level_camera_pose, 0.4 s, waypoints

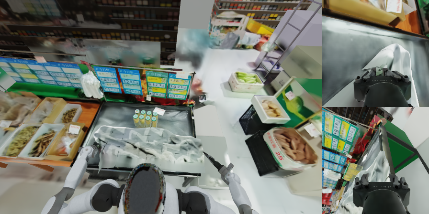R 424 1226 440, -50 32 81, 50 87 -3, 64. L -614 1242 525, -21 80 56, 16 -53 83, 20. Camera 1323, 1 77 63, 100 -1 0
R606806360450532581550587497064 L346810381479580556516447583020

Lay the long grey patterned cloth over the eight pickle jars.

R608813363444520581531595498054 L346810381479580556516447583000
